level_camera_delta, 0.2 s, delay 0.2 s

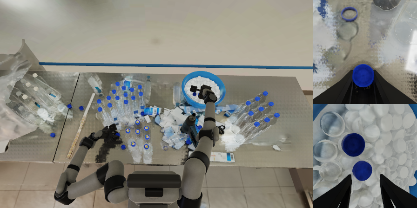R 355 1127 763, -4 87 49, 28 -46 84, 39. L -255 1215 468, 67 70 25, 35 -1 -94, 28. Camera 1229, 1 86 51, 100 -2 0

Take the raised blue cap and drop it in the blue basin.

R499497500500500500501 L501498501501499500491
